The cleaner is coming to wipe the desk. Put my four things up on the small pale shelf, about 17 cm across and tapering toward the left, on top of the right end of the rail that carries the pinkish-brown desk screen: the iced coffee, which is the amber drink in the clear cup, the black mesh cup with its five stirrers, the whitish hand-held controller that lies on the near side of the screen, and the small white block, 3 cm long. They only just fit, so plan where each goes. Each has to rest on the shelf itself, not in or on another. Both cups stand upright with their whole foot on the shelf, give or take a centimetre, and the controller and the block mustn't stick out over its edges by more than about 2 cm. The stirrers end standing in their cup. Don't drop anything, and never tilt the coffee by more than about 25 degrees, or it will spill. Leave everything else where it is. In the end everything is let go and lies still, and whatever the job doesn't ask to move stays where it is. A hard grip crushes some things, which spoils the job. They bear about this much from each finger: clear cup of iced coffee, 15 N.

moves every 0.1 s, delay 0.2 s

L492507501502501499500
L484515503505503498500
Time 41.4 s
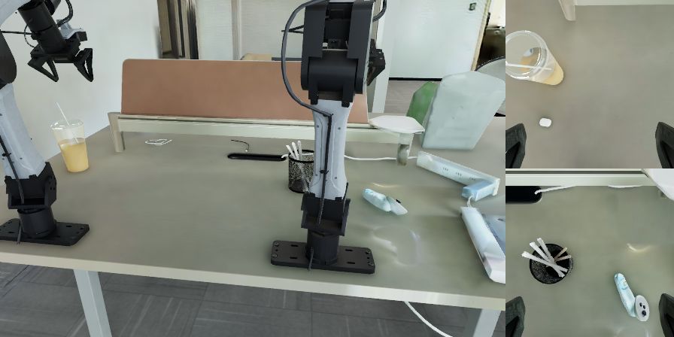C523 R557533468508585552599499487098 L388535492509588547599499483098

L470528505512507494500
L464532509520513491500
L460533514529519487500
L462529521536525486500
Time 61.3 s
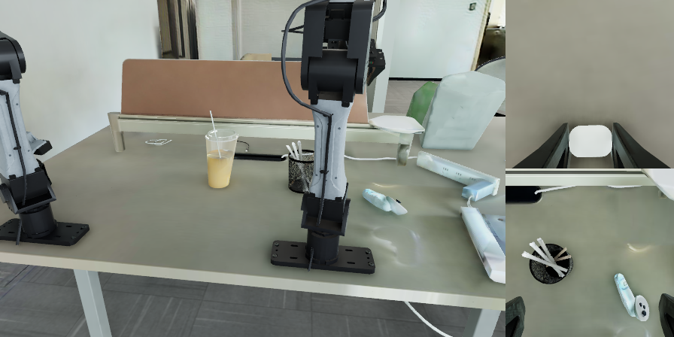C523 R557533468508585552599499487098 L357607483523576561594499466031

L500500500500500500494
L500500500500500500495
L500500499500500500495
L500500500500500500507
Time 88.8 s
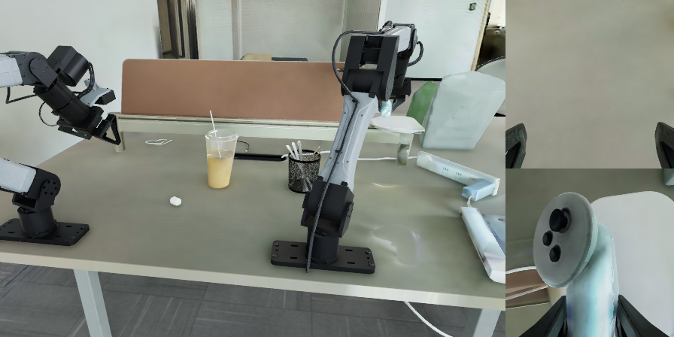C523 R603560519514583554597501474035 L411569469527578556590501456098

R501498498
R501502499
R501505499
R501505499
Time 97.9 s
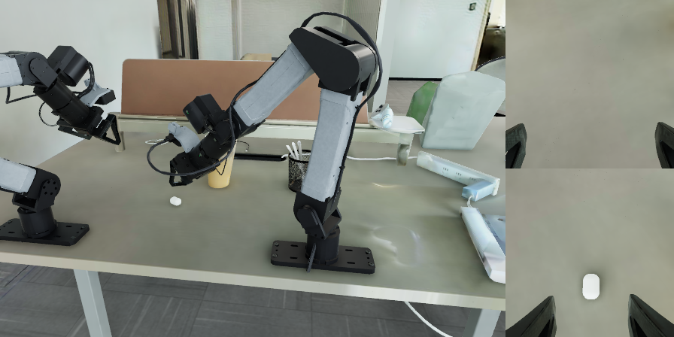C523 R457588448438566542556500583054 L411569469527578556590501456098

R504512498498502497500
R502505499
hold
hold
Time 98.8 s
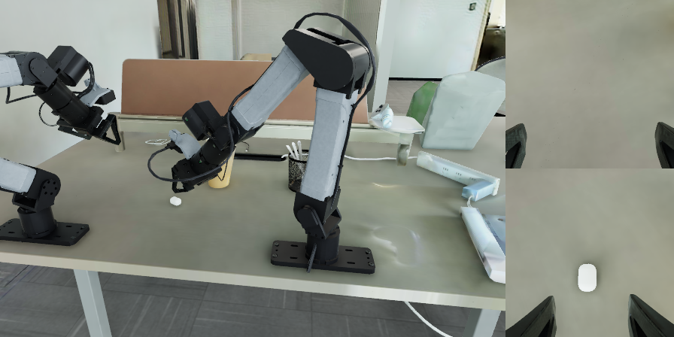C523 R458595448443571541558500581054 L411569469527578556590501456098

R480516513503501504500
R480511514504501505500
R482504513504501506500
R484500512504501506500
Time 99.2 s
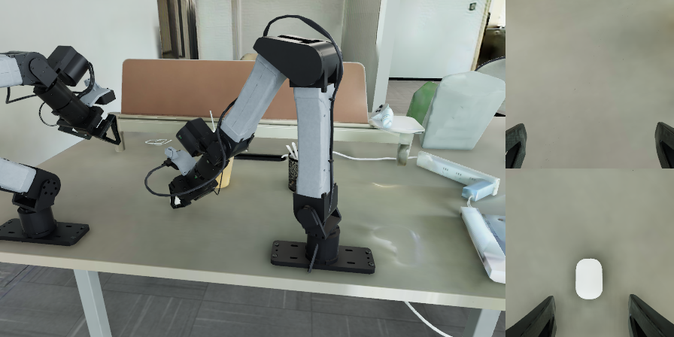C523 R455606449445574540559499581054 L411569469527578556590501456098

R490499507503500504500
R494499504
R497499502501500501495
R498499502500500500495
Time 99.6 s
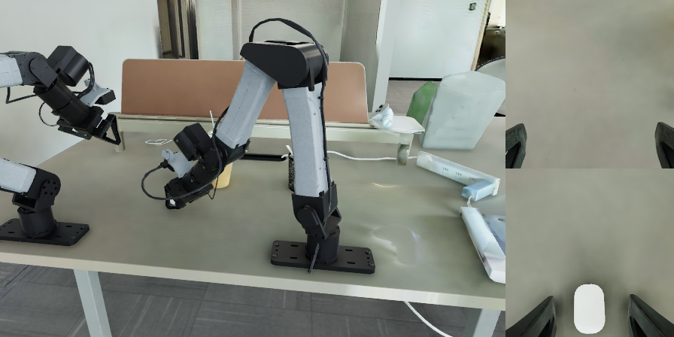C523 R452606452442569543559500581054 L411569469527578556590501456098

R498499501500500500494
R498499501500500500494
R498499501500500500494
R499499501500500500494
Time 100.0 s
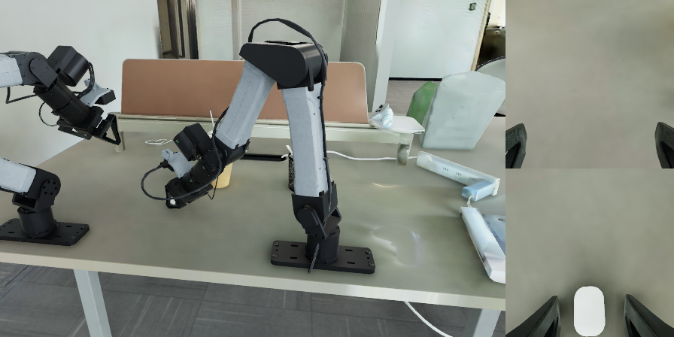C523 R451606452442569543559500581045 L411569469527578556590501456098

R499499501500500500494
R500500500500500500494
R500500500500500500494
R501501500500500500494
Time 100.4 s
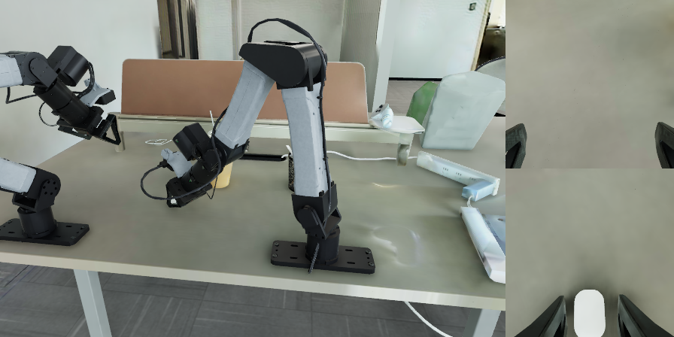C523 R451606452442569543559500580037 L411569469527578556590501456098

R501501500500500500494
R500500500500500500494
R501501500500500500494
R500500500500500500494
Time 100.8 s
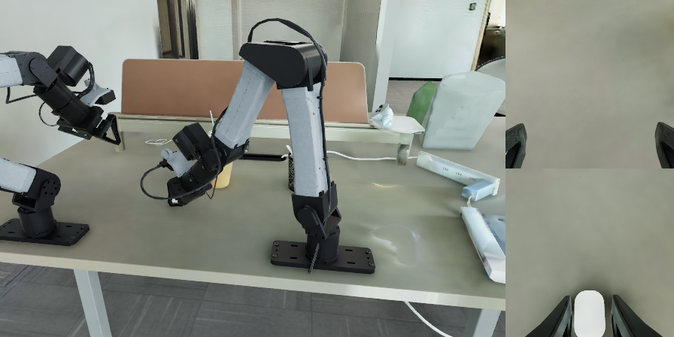C523 R451606452442569543559500580028 L411569469527578556590501456098

R500501500500500500494
R500500500500500500494
R500500500500500500494
R500500500500500500494
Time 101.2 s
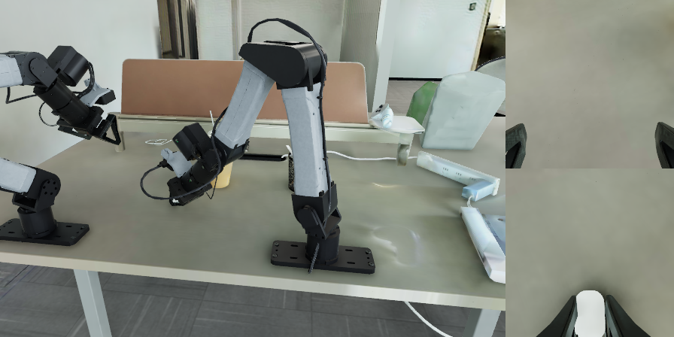C523 R451606452442569543559500580020 L411569469527578556590501456098

R500500500500500500495
R500500500500500500495
R500500500500500500507
hold
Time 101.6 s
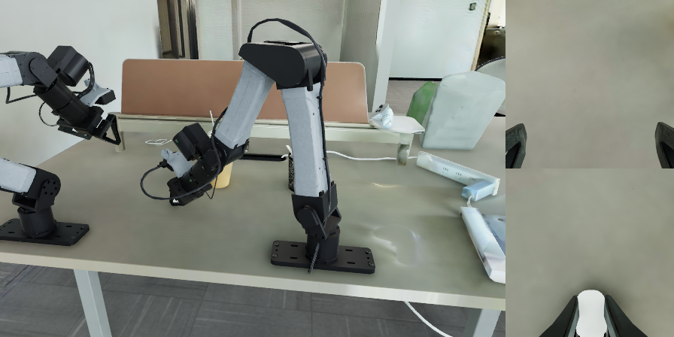C523 R451606452442569543559500580019 L411569469527578556590501456098

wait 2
R509488503
R518477506500501500500
R538463511500504500500
R554453516501506501500
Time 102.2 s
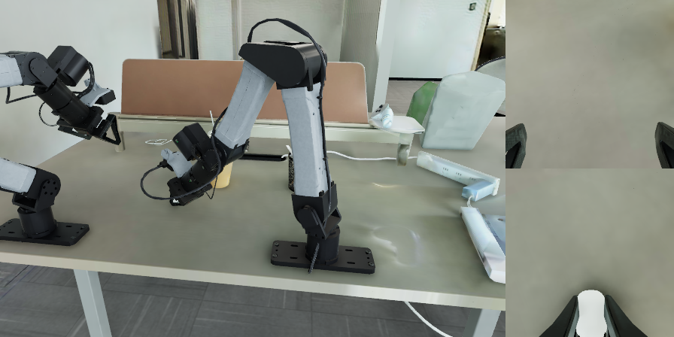C523 R452605452443570543560500580019 L411569469527578556590501456098

R568457516500508499500
R574468512497509497500
R575477508495509496500
R575481505494509496500
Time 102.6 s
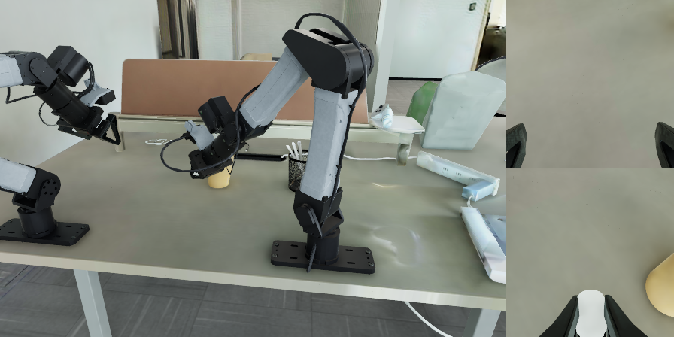C523 R470587462446564554570499571019 L411569469527578556590501456098

R574482504494510496500
R572480505495510497500
R569476508496510498500
R566471511498510499500
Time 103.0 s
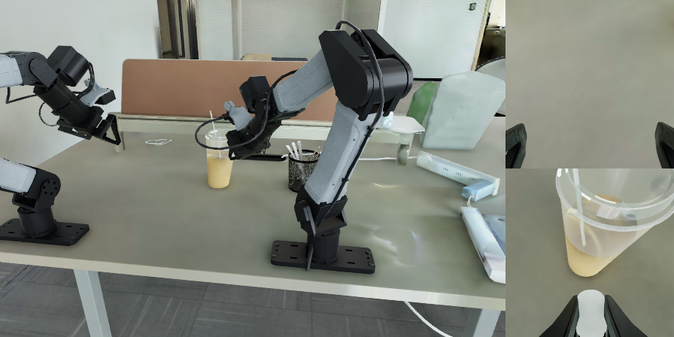C523 R495580469458568561582499557019 L411569469527578556590501456098

R562471511498510500500
R559473509499510501500
R560473510499510501500
R562475512499511501500
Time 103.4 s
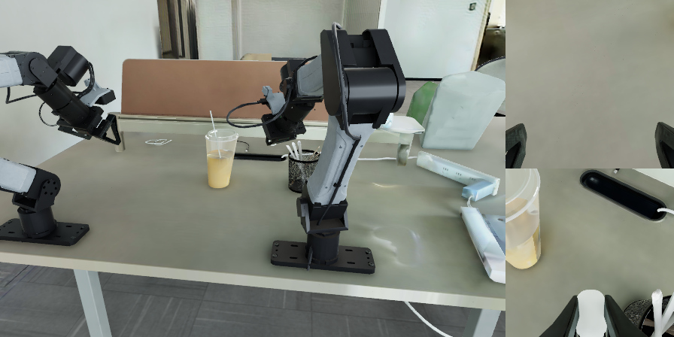C523 R519571476471568567592499540019 L411569469527578556590501456098

R564476516499512501500
R564477517499513501500
R564479518499514501500
R565479520500514502500
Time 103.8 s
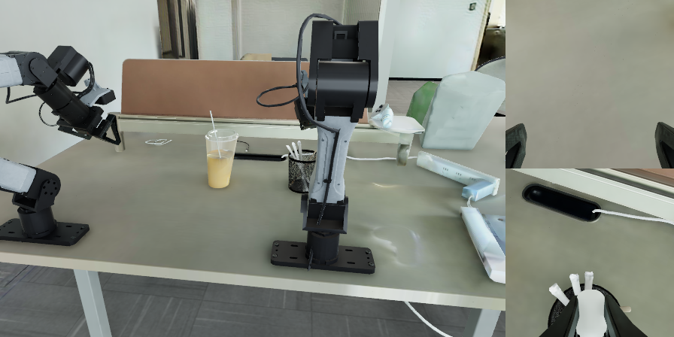C523 R539564483484569571597499524019 L411569469527578556590501456098

R566479521500514502500
R567479523500515502500
R567479524500515501500
R567480524500515501500
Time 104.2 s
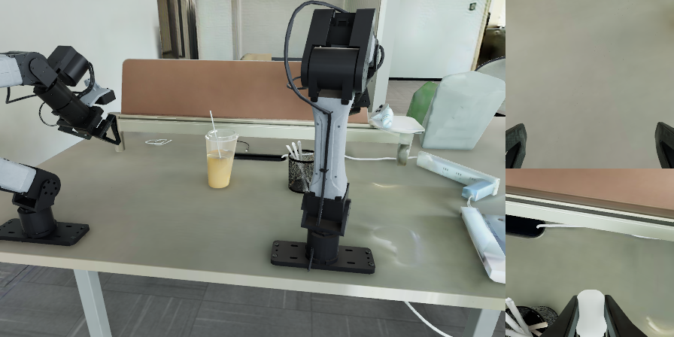C523 R566557493500569572600499501019 L411569469527578556590501456098

R570483523500516501500
R572486522500517502500
R572491523499517502500
R572495524499516502500
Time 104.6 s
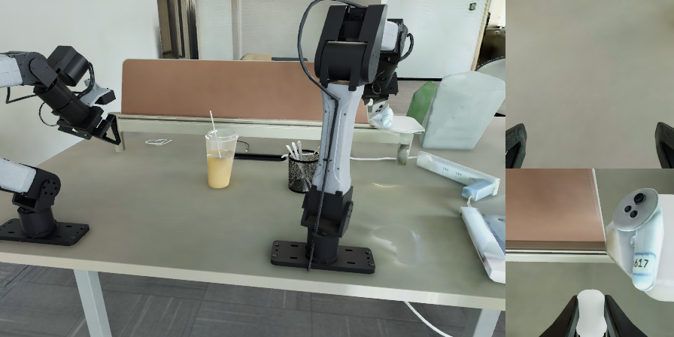C523 R590551504512568572599499485019 L411569469527578556590501456098

R570503525499515502500
R569510525498514503500
R558521523498512503500
R549528521498511503500
